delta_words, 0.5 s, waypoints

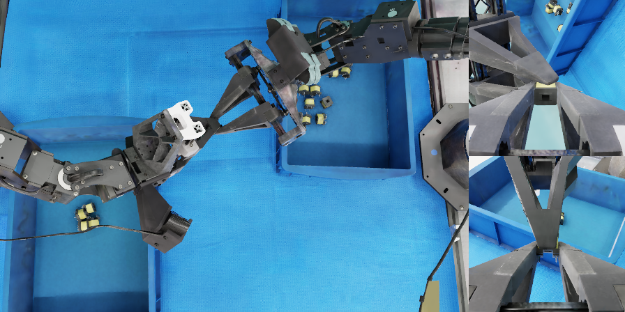R 1 585 170, -83 25 -50, -51 -1 86, 13. L -13 582 160, 74 51 44, -44 86 -25, 14. Camera 802, 4 98 21, 100 -4 0

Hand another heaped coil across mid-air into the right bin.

R down 1 tipaway 0 close 13 L tipaway 0 open 16
